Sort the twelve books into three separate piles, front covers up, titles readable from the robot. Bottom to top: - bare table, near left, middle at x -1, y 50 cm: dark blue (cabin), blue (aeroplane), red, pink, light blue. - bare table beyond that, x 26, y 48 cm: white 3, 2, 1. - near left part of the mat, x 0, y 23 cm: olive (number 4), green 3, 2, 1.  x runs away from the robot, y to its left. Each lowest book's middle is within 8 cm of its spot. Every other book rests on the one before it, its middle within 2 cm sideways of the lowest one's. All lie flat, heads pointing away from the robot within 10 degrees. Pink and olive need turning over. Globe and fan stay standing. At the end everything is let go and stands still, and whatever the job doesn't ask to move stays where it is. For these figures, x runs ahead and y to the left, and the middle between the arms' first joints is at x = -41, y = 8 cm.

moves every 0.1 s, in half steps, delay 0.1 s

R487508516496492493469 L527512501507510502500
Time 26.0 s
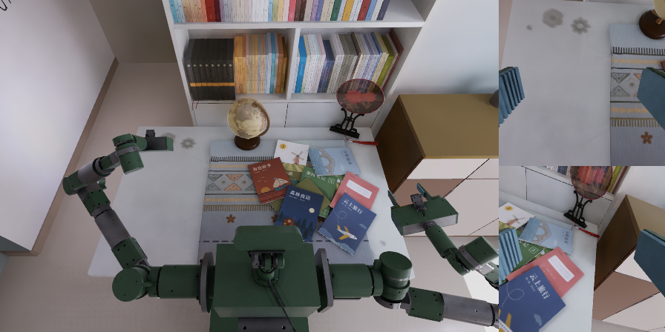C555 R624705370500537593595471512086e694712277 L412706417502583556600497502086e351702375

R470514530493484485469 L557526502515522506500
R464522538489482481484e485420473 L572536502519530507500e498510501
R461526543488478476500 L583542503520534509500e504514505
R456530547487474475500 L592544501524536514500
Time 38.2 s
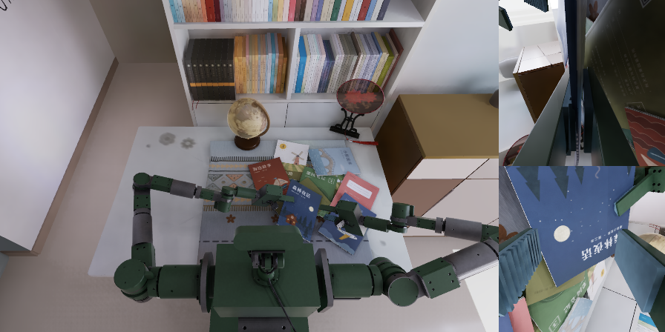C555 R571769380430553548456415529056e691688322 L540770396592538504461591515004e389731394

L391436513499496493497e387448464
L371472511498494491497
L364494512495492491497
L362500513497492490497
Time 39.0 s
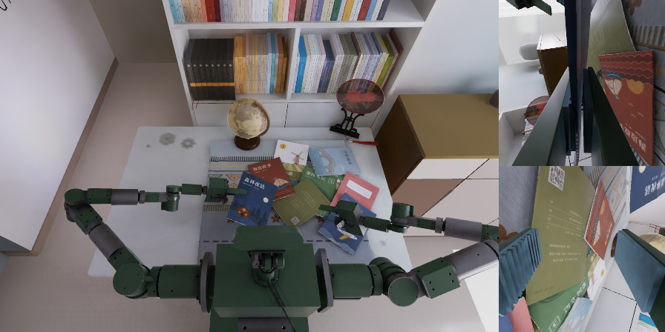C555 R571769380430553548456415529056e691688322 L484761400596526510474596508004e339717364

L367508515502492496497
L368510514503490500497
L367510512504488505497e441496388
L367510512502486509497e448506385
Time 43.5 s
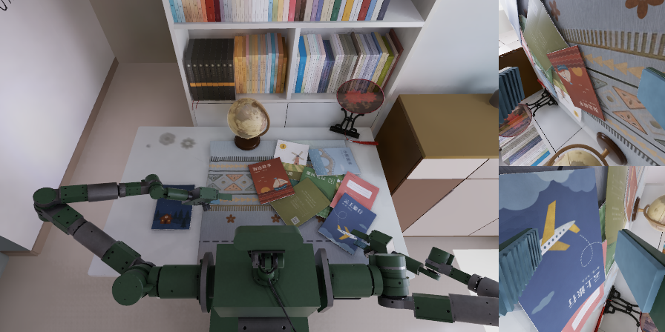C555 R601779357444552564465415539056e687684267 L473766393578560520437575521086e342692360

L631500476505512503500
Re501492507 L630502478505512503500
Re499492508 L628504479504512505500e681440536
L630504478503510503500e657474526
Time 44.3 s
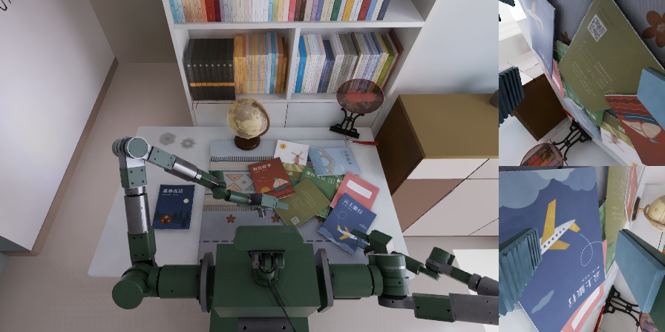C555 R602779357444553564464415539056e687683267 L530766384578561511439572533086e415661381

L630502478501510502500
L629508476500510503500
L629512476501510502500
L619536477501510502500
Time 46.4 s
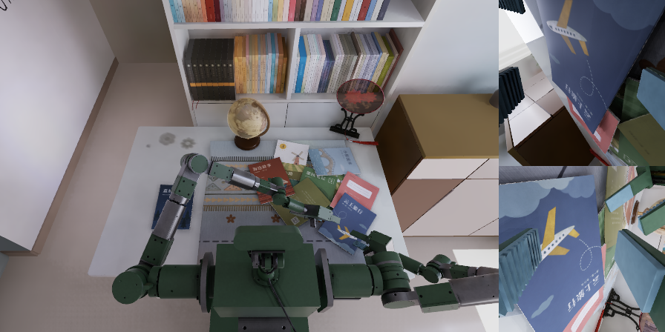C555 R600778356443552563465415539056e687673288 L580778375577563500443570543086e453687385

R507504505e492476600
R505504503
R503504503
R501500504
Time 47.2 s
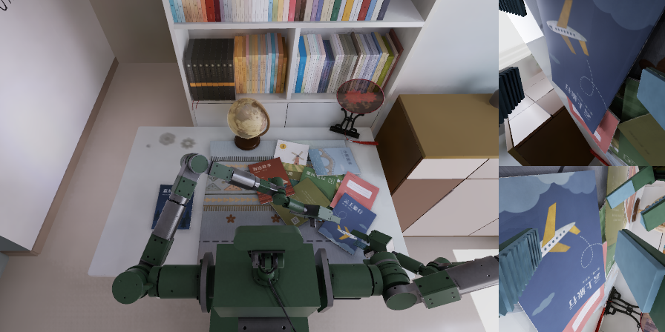C555 R601779356444553564465415539056e687671301 L580778375577563500443570543086e453688385

R496520498 L500530500
R494522499 L499528498
R494522499 L500522497
R497512500499500498531 L502516499
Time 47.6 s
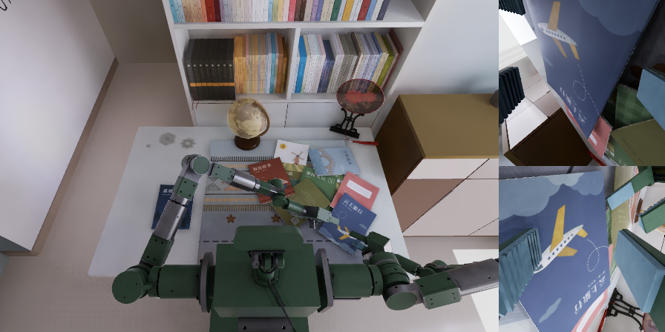C555 R600783356444553564464415539056e690676300 L580782376577563501443570543086e454689385

R500502500499500498531 L502512499
R501500502500500500516 L502506499
R502504499
R502504499
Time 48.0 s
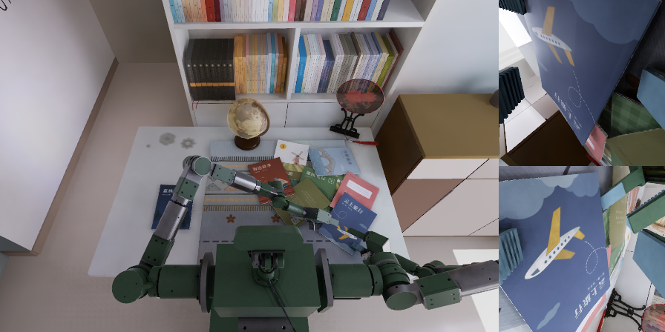C555 R599782357443552564465414538084e691678299 L580784375577563501443570543086e455690385

R502504499
R503504497
R502504499
hold
R503504497
R503504497
hold
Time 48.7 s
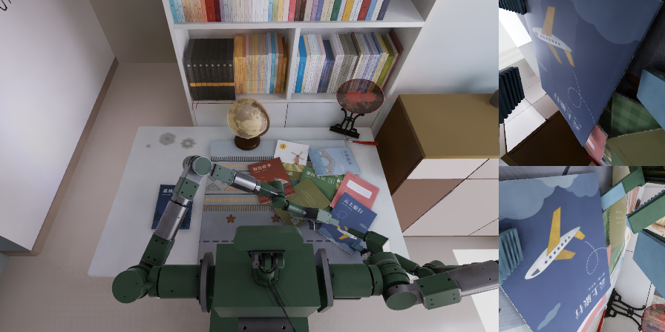C555 R599782357443552564465414538084e691678299 L580784375577563501443570543086e455691385

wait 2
R502504499
R502504499 L500504500
R502504499 L500506500
R502504499
R503504497
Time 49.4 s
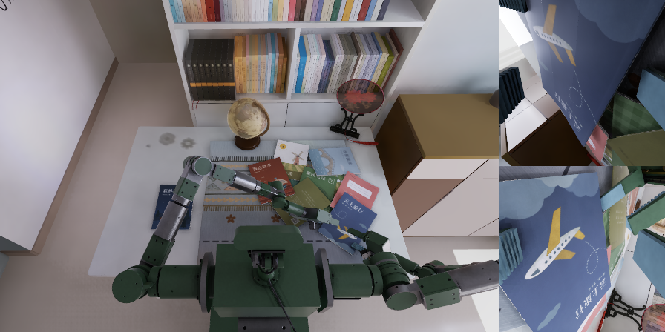C555 R599782357443552564465414538084e691678299 L581784375578563501443570543086e455691385

R503504497
hold
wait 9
L500494500
L503488497
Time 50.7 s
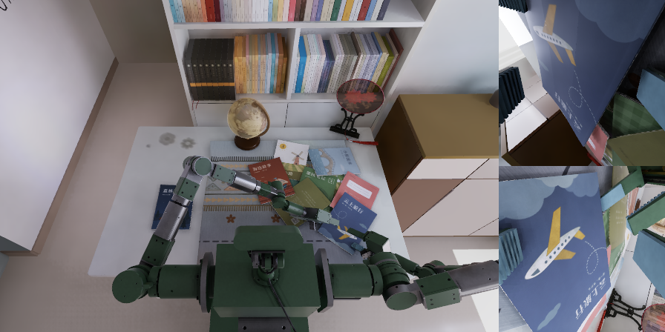C555 R599782357443551564465414538084e691678299 L581784375578563501443570543086e456691385

L511492491
L518498487
L518500485
L515500487
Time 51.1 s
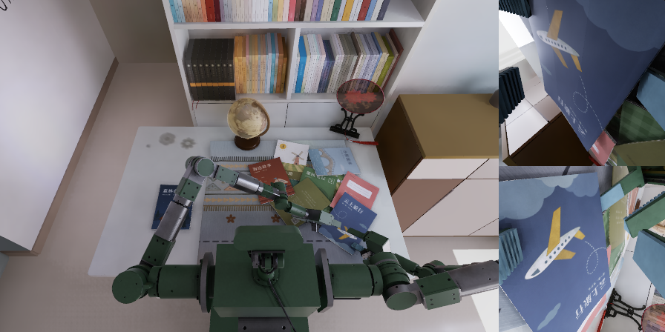C555 R599782357443551564465414538084e691678299 L583784373577563501443569544086e458690384

L508496494496502495500
L503490497494502490500
L500492500491500489500
L500492500491500489500
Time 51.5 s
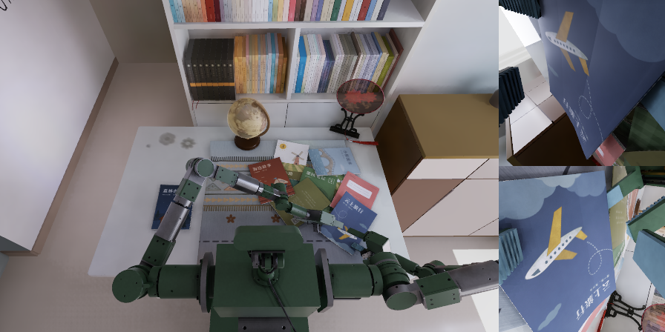C555 R599782357443552564465414538084e691678299 L584783372580560498446573542086e456694386

L500494500490498488500
L500492500491498489500
L500492503491500489500
R502502499e500498516 L500492503490500488500e462566524
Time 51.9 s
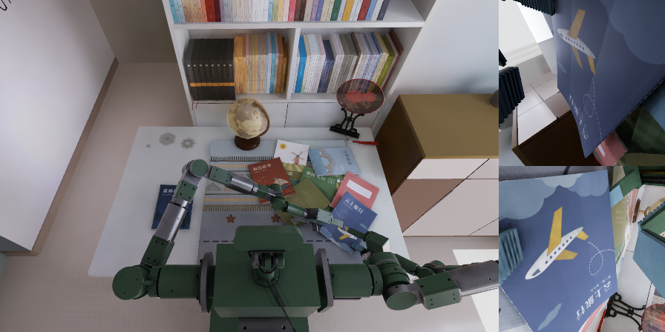C555 R599782357443552564465414538084e691678299 L584781372585553495453580537086e450704391

Re498498517 L498494501490500488500
R500504497 L500492500491500489500
R502504499 L502492499488498486500e466578510
R502504499 L503490497486500483500
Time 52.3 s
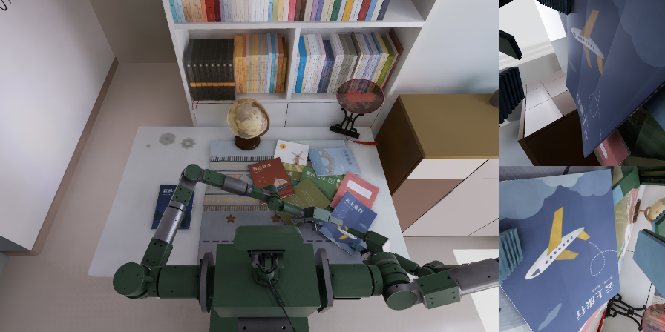C555 R599782357443552564465414538084e690678301 L585779372589544491460586531086e442718394

L506492495490500488500
L511496491492498494500e499528496
L515494490e513500497
L517498489
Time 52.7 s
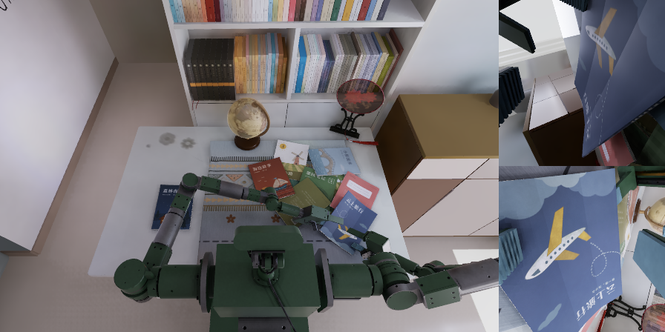C555 R599782357443552564465414538084e690678301 L586778371592537489467591526086e438733394

R503494497502500499470 L509500492499500498460
R503488497502500499470 L502500499499500498460
R502484499500500500485e485466528 L498500501500500500460e498496501
R503482497e482462531 L498500501500500500460e501492502
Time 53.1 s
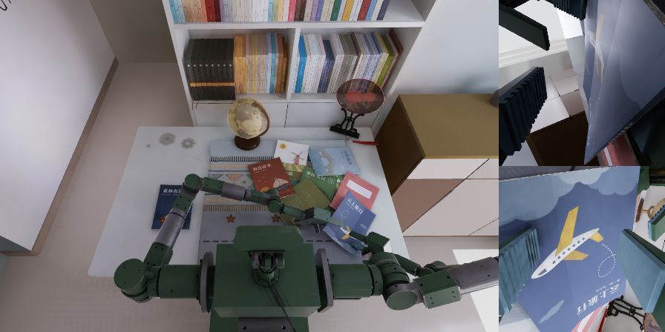C555 R601782357445553564464415539057e689675302 L588778369592536488467591525045e440733394

R513482484 L498502501500500500462
R521478475 L498502501500500500480
R525476471 L498502501
R527476473 L498502504
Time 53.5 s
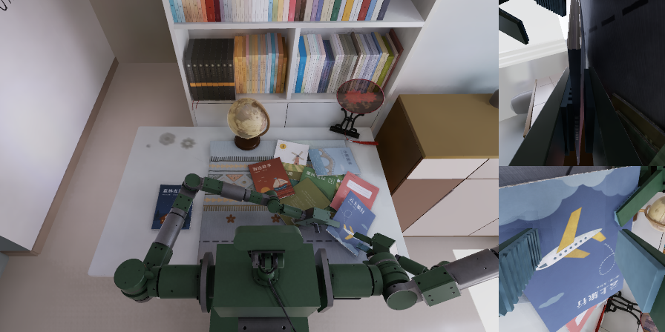C555 R604777352444553564464415539056e683665308 L588779369592536488467591525005e440733394

R525478474
R522480474 L498502501
R513490487
R503498497
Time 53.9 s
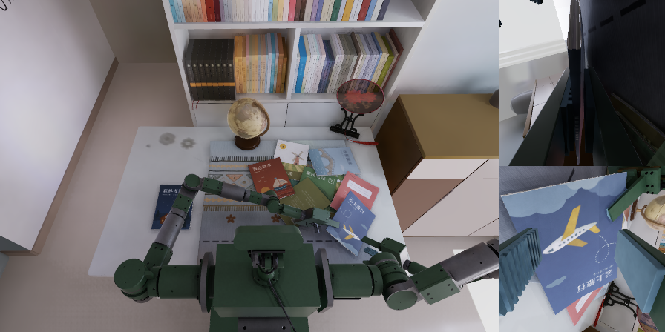C555 R608773347444553564464415539056e677656311 L587779369592536488467591525005e440734394

hold
hold
L486474502
L474448503
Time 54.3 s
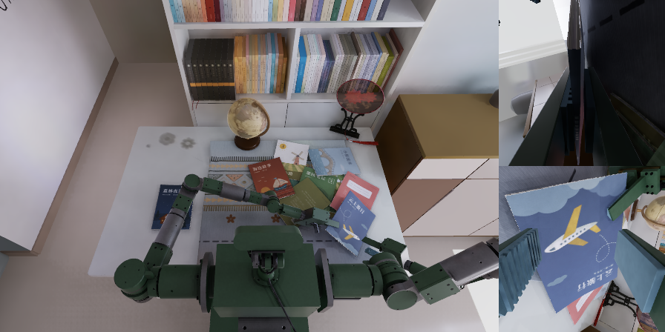C555 R609773347444553564464416539056e677655312 L587778369592537488467591525005e438731394

L451420510
L431402511500498500496
L401428515499492498496
L378460519499490498496
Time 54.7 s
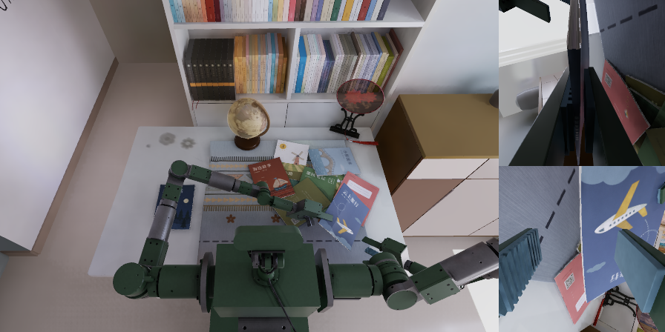C555 R609773347444553564464415539056e677655312 L574761370593535489468592524005e428713397

L367482522498488501496
L369490521497486500496
L369494521497486500496e373476486
L369494521497486500496e364492478
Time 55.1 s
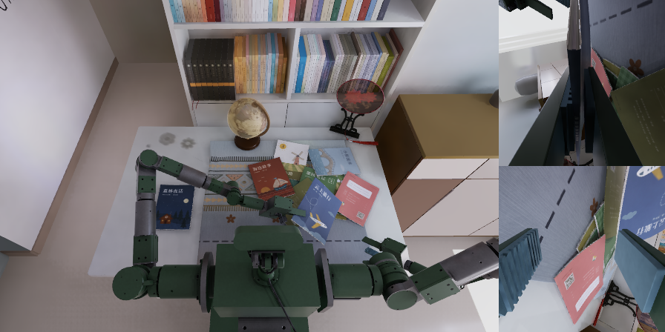C555 R609773347444553564464415539056e677655312 L546758373593536496466592519005e404698396

L366496521496484501496
L369496521498486501496
L369498521500484500496
L369500518501484502496
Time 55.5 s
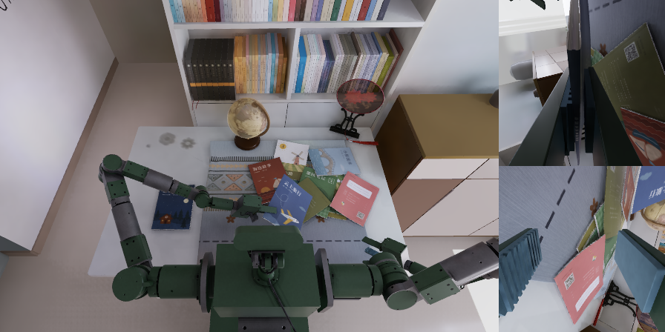C555 R609773347444553564464415539056e677655312 L517758377593536505463592513005e375697388

L368502516503484503496
L366502518501482502496
L366504518503482500496
L367506515506484501496
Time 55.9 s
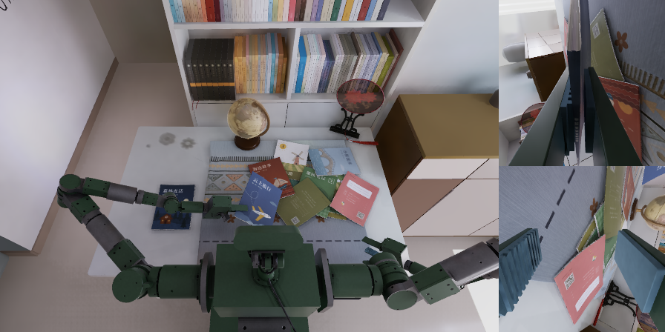C555 R609773347444553564464415539056e677655312 L489759380591538516460591510005e345702367

L364510512503484500496
L362512513503482500496
L361514509500484500496e435572294
L360512507499484498496
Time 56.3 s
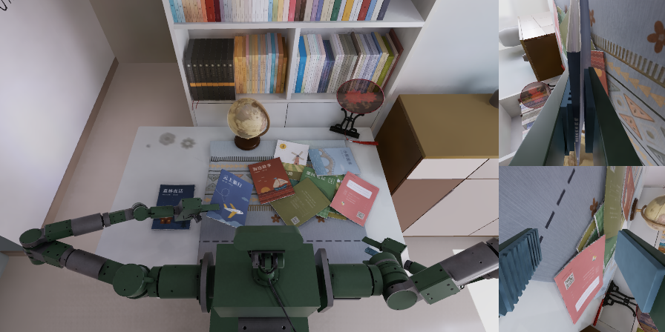C555 R609773347444553564464415539056e677655312 L460760382589538527458590511005e320721328

L362514506496484498496
L362512506497486497496
L361508509500486497496
L363506507499486498496
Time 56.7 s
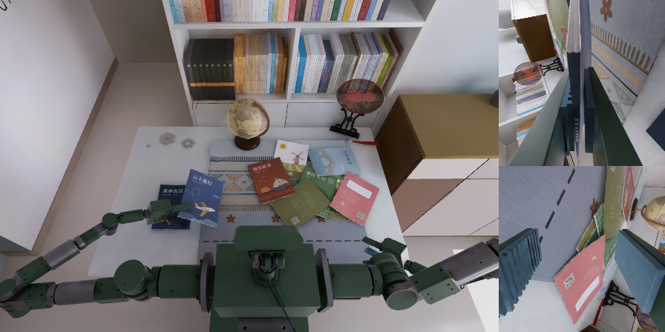C555 R609773347444553564464415539056e677655312 L426763384585537538458591505005e317725290

L373512507499488498496
L383518509500488497496
L430544506499492498496
L473568502e498494507
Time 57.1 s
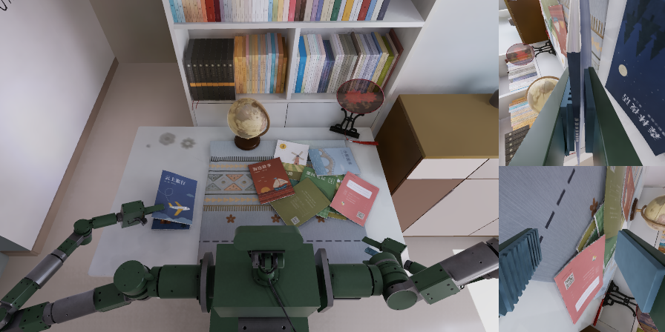C555 R609773347444553564464415539056e677656312 L404768385582537544458591502005e319725276

L484560500e496494514
L482546500
L493522501502500499540
L503504500502498499540
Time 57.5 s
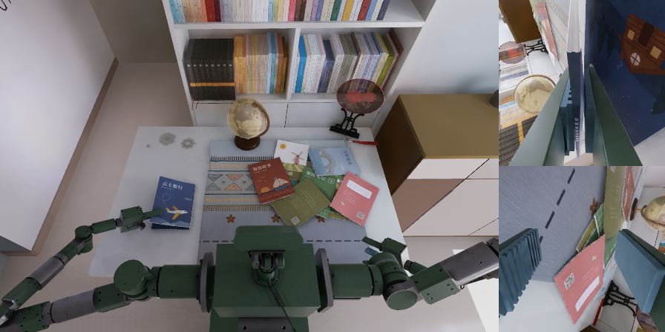C555 R609773347444553564464415539056e677656312 L399779385582537544458591501012e319725277

L507498499500500500540
L506498501500500500540
L506498501500500500531
L507498499500500500512
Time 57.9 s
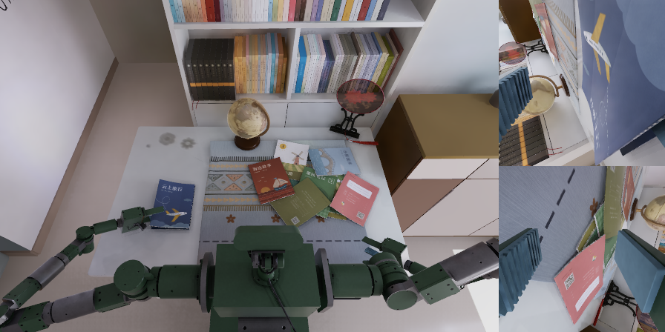C555 R609773347444553564464415539056e677656312 L401779385582537544458591502079e319725277

L504500502
L501500502
hold
hold
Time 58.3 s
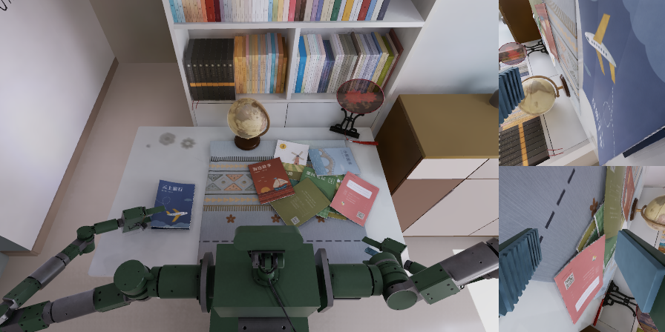C555 R609773347444553564464415539056e676655312 L401779385582537544458591502086e318725277

R492478512500496497531 L474500501501500510500
R484456521500490497531 L450502503501500520500
R460454549503480495516 L434504503502500527500
R439458574505474493500 L429502502502500530500
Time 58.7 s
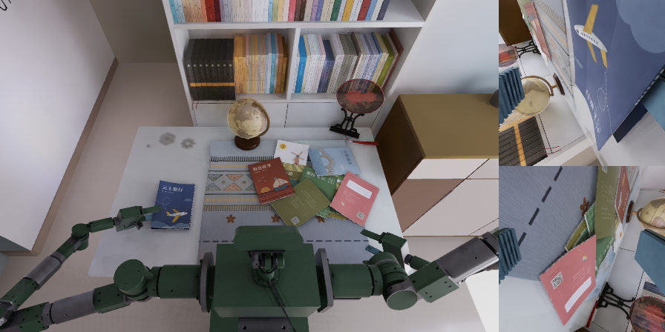C555 R606767352442553561461415536087e668648318 L394779386578545544449586503086e319723275

R426480586505472493500 L439476502501500523500
R419502594505470493500 L452450501500500513500
R416506593504468492500 L503430510498498504472
R417508590502468490500 L551418517496496498472
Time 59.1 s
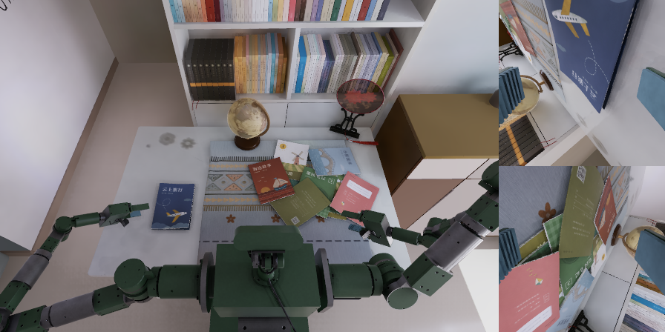C555 R589763371432554550451416523087e653641334 L383772387570556545437578501078e320722273

R415508589504470489500 L590448524496498493484
R414506587504470486500 L617482530495498488493
R416506586503470485500 L626496533495500481500
R416506583504470483500 L625502534496500477500
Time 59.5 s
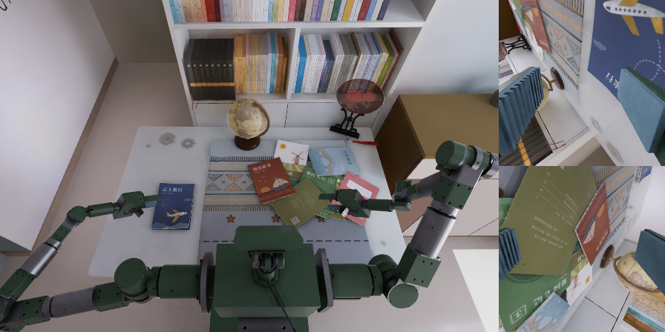C555 R571764391428559535440421510087e630639351 L403763393573552545443582497056e317722283

R416508583506474485500 L626502533494502477500
R416508586506476485500 L628500534491502474500
R418512586506478485500 L629500536489504478500
R418516586507480486500 L629500536487506485500
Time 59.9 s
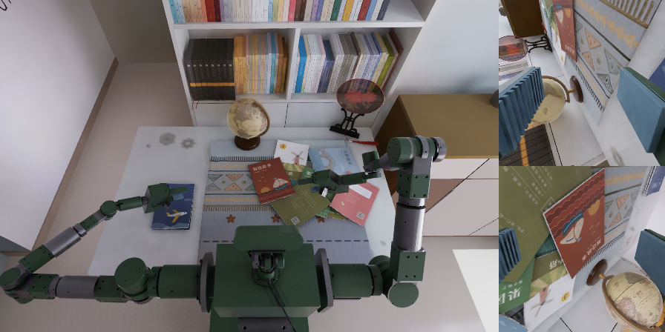C555 R553765411429566524431428495087e604640362 L430763401581540542459591492056e317725308

R428536576508482488500 L630496537488504492500
R437556568507482489500 L634498536487504497500
R459556545504488492500 L632496536491504505500e571432673
R478550521503492495500 L629496536491502511500e597380672
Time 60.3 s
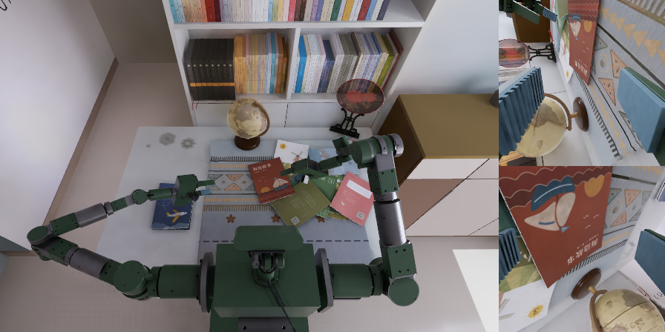C555 R537774428432571518427435481087e587649371 L462764410584541536464591480056e330715346

R491528508 L629498533496500514500
R498508501 L625502528499498514500
Re515500503 L621504527504496515500e717318601
Re517500502 L620514525503492513500e717382569
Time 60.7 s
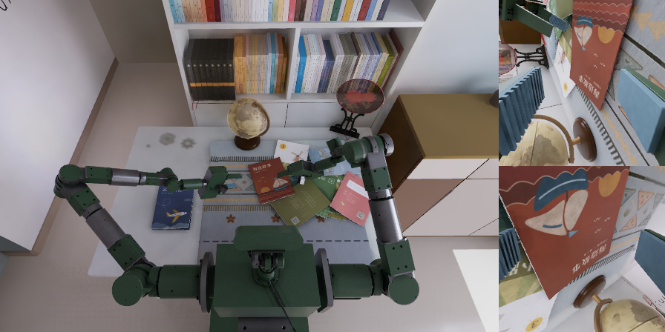C555 R536778428433572517426436480087e586653375 L487764416580548536458588476056e359684374

L608544520501490510500
L595564514504492507500
L562562508501494504500
L535552502500496503500
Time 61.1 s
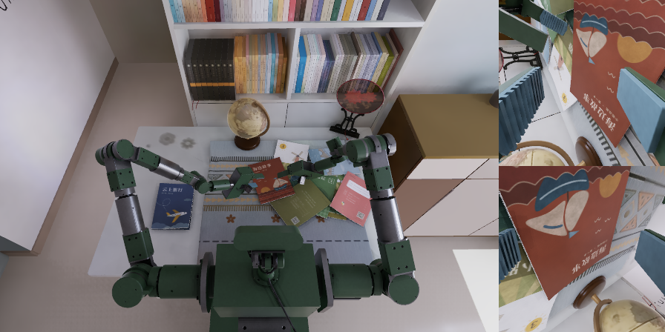C555 R536778428433572517426436479087e587653375 L510774420574553542454585474055e400671386

L517528502
L504508499
hold
hold
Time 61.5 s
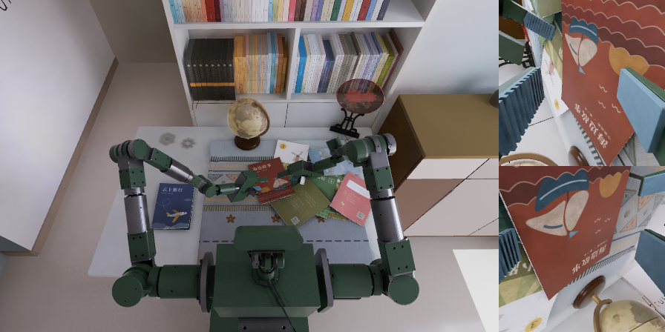C555 R536778428433572517426436479087e587653375 L512778420573553542454585473055e407673388

R504514502 L498510501
R507528502 L500518503
R507526502 L500520503
R504522502 L500520503
R502516499 L500512500500498500531
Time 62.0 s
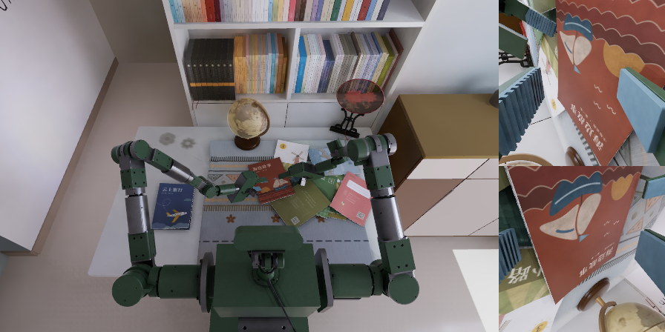C555 R538782429433572517426436479087e589655378 L511781421573553543454585473055e408675390

R499512498 L502502499500500500531
R500506500 L500500500500500500515
R500502500
hold
